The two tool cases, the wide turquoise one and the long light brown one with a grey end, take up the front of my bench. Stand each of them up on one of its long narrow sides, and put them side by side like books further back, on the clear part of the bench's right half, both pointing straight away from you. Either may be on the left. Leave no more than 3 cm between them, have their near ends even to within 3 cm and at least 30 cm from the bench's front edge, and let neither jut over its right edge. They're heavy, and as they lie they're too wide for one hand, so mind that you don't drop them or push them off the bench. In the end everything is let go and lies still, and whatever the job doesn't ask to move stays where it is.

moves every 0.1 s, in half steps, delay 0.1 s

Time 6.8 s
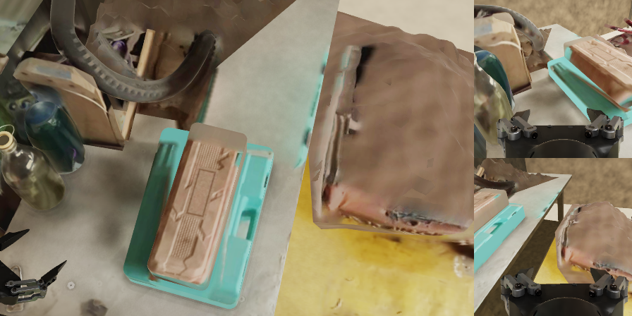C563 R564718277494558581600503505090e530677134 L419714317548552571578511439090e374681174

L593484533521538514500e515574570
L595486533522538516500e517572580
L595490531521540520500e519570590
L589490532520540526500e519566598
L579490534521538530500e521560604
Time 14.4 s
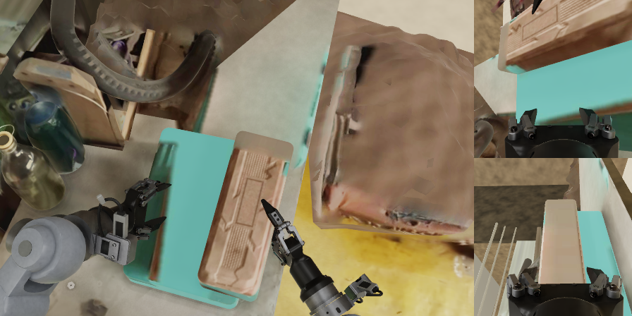C563 R511733340448499585499600500071e562705191 L466730342544572553482565427068e379708236

R500500498500498500460
R500500498500500500460
R500500498500500500460
R496484501496500482490
R492470502491500467490
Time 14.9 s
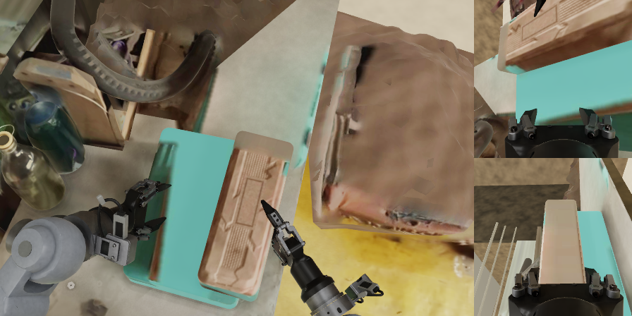C563 R511732341448503585504600499063e565703191 L466730342544572553482565427068e379708236

R492462502490498463490
R494464501492500463490
R497464503494500462490
R495462505494500462490
R495460505494500462490
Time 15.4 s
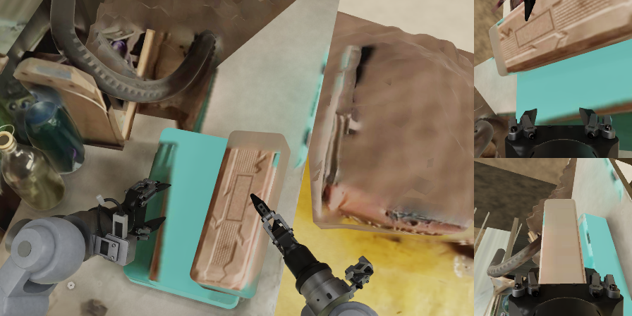C563 R508726341453529583538592490064e571700193 L466730342544572553482565427068e379708236

R495458507494500462490e508500529
R496458509494500462490e502506536
R494456510494500464490
R492456510496500464490
R490454512496500464490
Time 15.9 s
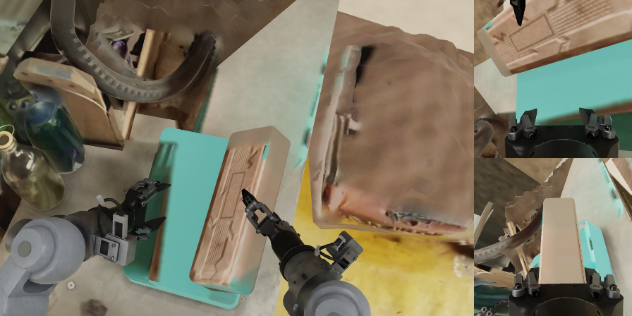C563 R507722341465550579564574482064e572699201 L466730342544572553482565427068e379708236

R487452515498498464490
R486450519498498464490
R483448526499498466490
R482446532499498466490
R483448536501498465490
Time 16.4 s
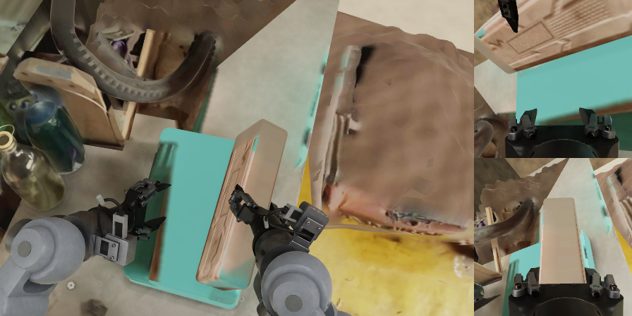C563 R505718343488568572587542476064e569700223 L466730342544572553482565427068e379708236

R484452538501498465490e485474612
R488458537499498467490e493462608
R489460535500498473490
R492464530502498479490 Le491496504
R493470526501498484490e501458563 Le491496504
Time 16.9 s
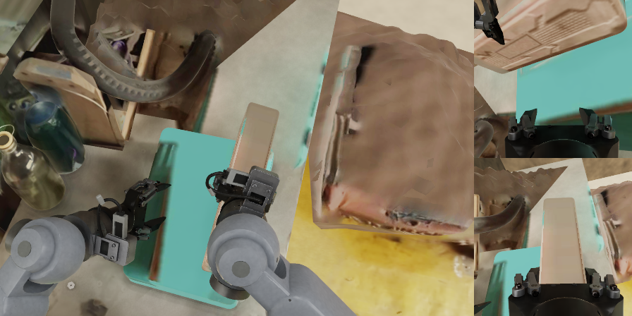C563 R503714349505572569595517475064e564695245 L466730342544572553482565427068e379708236

R495472524501500485490e513450561
R502470526505500485490
R501472524503500487490
R501472522503498487490e538388574
R504466528505498487490
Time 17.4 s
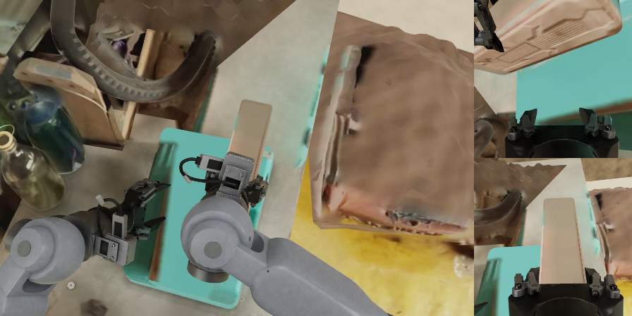C563 R502714351513575565597504475064e568682259 L466730342544572553482565427068e378707236

R503468524507500492490
R499476515506500499490e503474516
R498478511e504480509
R501474512506500499490
R501472514506500501490
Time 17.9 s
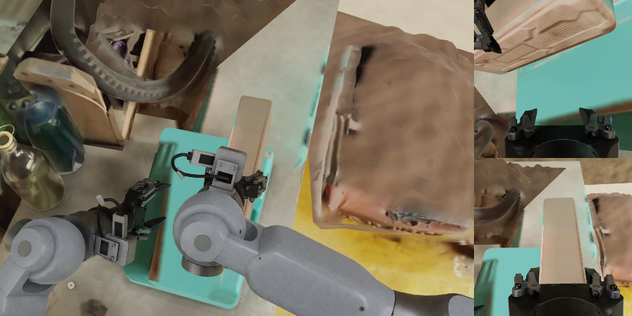C563 R502713352517574565597499476064e571672265 L466730342544572553482565427068e378707236

R499474513506500501490
R499474513506500501490
R501474514506500501490
R499474515506500501490
R499474515506500501490
R499474513508500500490
R499474513506500501490
R499474513506500501490
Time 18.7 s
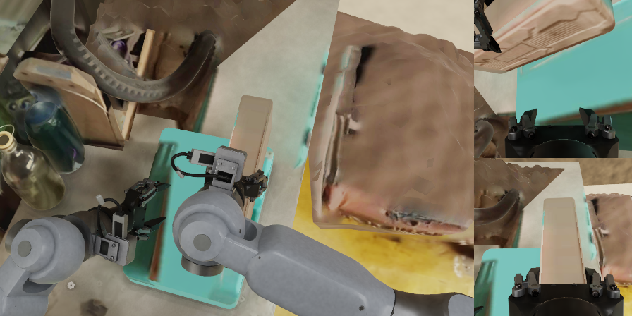C563 R502713352517574565597499476064e571671266 L466730342544572553482565427068e378707236

R499474513506500501490
R499472515508500500490
R499472515508500500490
R499474513506500501490
R498476511506500501490
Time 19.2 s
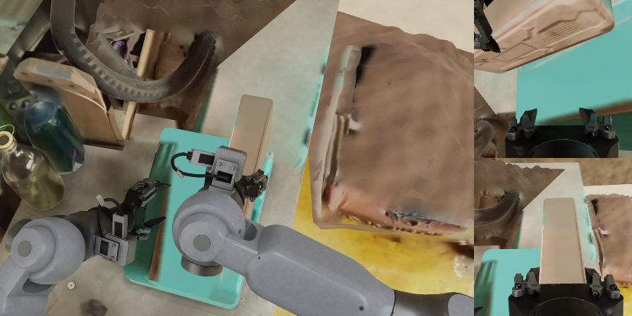C563 R502713353517574565597499476064e571671266 L466730342544572553482565427068e378707236

R499476513506500501490
R499474513506500501490
R499474513506500501490
R502474520506500501490 L474502512
R506474529506500501490 L448504524
R511472543506500501490 L427510532500496502500
R517470552507500503490e514458515 L429512530
R524468564509500502490e514452517 L431514529498494502500
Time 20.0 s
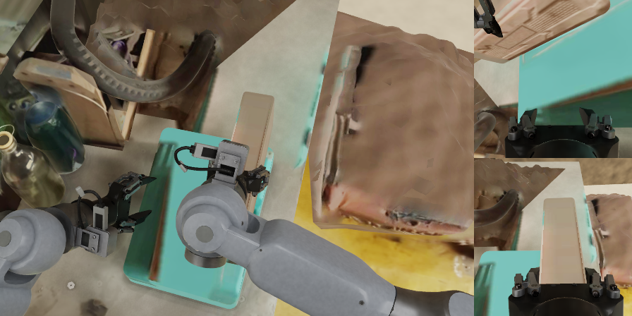C563 R503713356516574565597499476064e571670266 L457730346545572554482566427068e374705235

R535468574508502498490 L429514532500494502500
R537474576506502499490 L450532523500496500500
R533472575506502501490 L460556515
R530468573506502501490 L484570501498496500500
R531464577508502500490 L497574497498494500500
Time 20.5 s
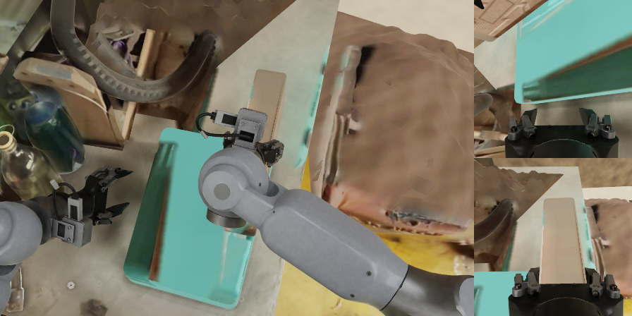C563 R511714370517574565597499476064e572663269 L445737353542571556484567427068e371703232

R531464577508502500490 L518572490
R531464577506500501490e494472518 L523568491496498501500
R533464577506500501490e492470520 L517540492
R535464576508502500490 L505516495
R533470575506502499490
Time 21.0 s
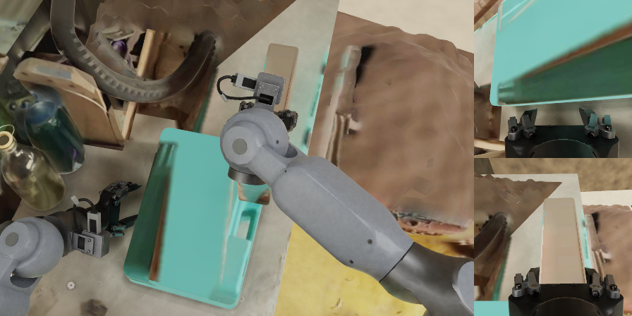C563 R518713386516574565597500476064e570659273 L448750351541572556486565426068e375706229

R532470573506502499490
R533466575508502500490
R535466574506502501490
R535466574506502499490
R535466576506502499490
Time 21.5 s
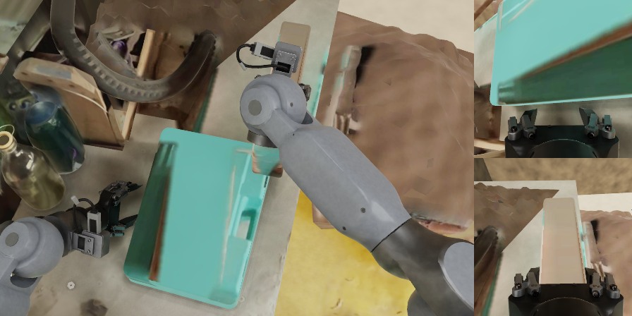C563 R525713401516574565597500476064e565656278 L448750351541572556486565426068e375706229

R535466574506502499490e473458528
R536466574506502499490e471456529
R536464574508502498490
R536466574506502499490
R534468564
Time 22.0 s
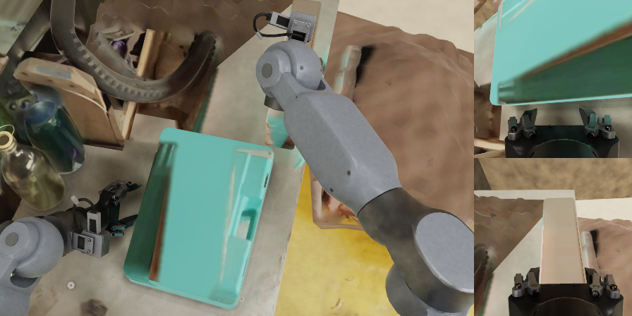C563 R531713417516574566597500476064e557649284 L448750351541572556486565426068e375706229

R533466556506504499490
R526466545506502499490
R518468537506502499490e475468516
R509482525506502501490e484476510
R504490520508500498490
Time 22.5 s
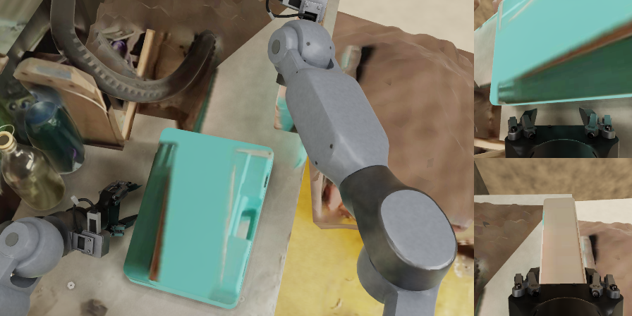C563 R536713425516574565597500476064e548646289 L448750351541572556486565426068e375706229

R501510514
R497522513
R494514511
R497504513
R501498516
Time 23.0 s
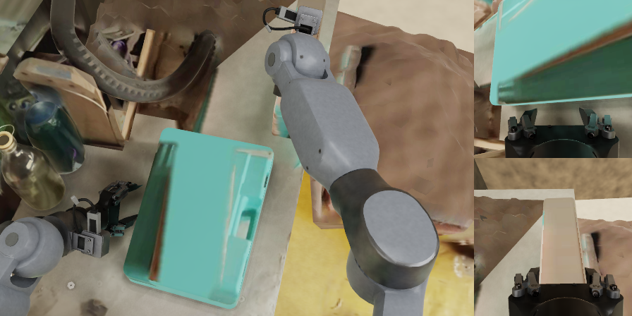C563 R535721426516574566597500476064e544648290 L448751351541572556486565426068e375706229

R503502512
R501500512
R499492515
R499488515
R501488514
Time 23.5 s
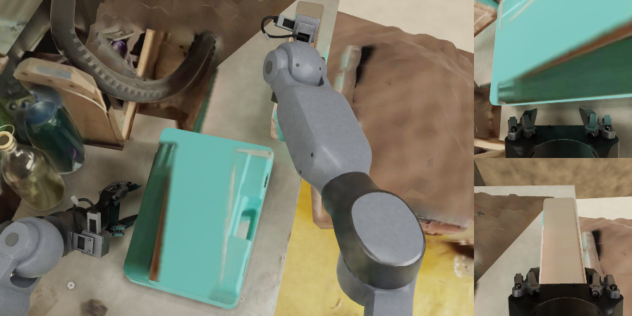C563 R535726426516573566597500476064e542651290 L448751351541572556486565426068e375706229

R501488514
R501488514
R501488514
R501484514e493486506
R501478514e495484505
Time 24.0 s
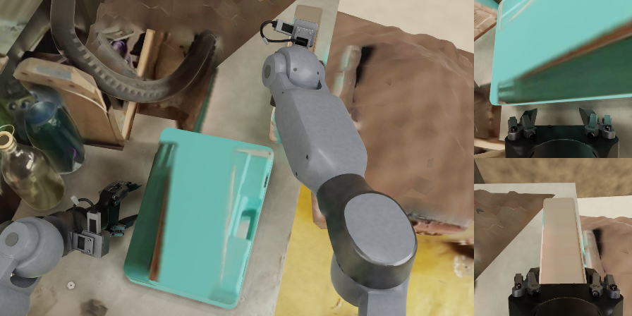C563 R535729426516574566597500476064e540652290 L448751351541572556486565426068e375706229

R503468516
R504464520506502499490
R504466518
R503470516
R503470516
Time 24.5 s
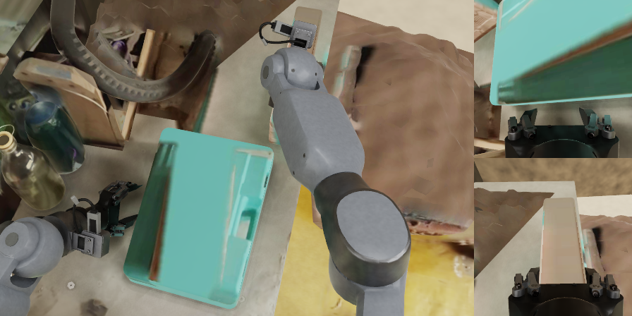C563 R535730426517574565597500475064e539651291 L448751351541572556486565426068e375706229

R503470516
R501470514
R499470515
R501470516
R503470516
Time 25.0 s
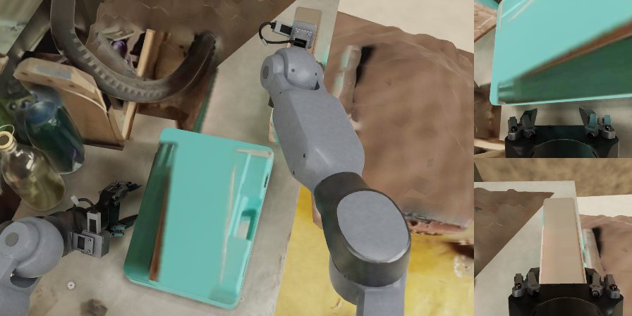C563 R535730426517574565597500475064e539651291 L448751351541572556486565426068e375706229

R503474516
R501480516
R501484514
R501484512
R503486514
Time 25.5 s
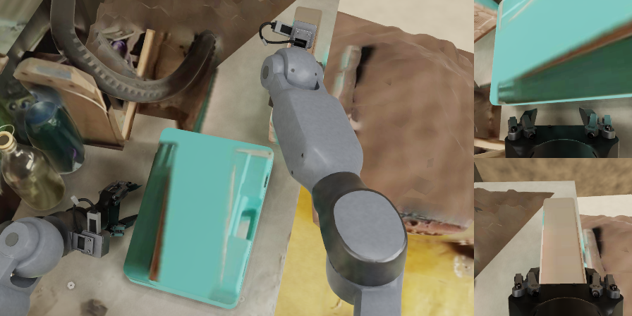C563 R534731426517574565597500475064e538651291 L448751351541572556486565426068e375706229

R503486516506500499490
R503488514
R504486511
R503484514
R503486516
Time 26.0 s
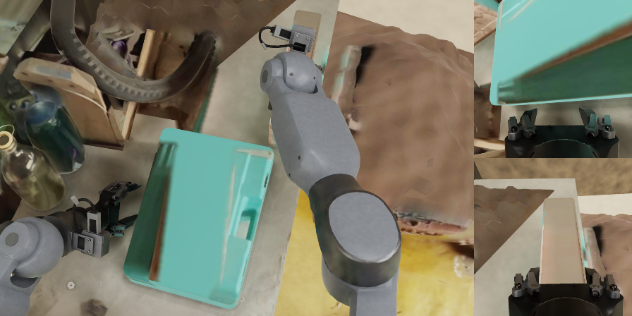C563 R534733426517574565597500475064e537652291 L448751351541572556486565426068e375706229

R503488514
R503484514
R505484513
R503486516
R503490514
